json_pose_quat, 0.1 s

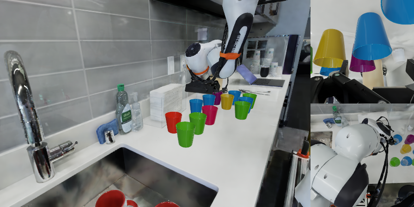R 513 -441 118, 10 -70 -70, 99 14 0, 88. Camera 103 470 375, 63 -71 -31, -75 -66 -4
{"arm": {"position": [0.513, -0.441, 0.118], "rotation": [0.290, 0.607, 0.695, -0.253], "gripper": 0.088}}

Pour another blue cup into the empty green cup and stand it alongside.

{"arm": {"position": [0.518, -0.445, 0.106], "rotation": [0.291, 0.607, 0.695, -0.253]}}
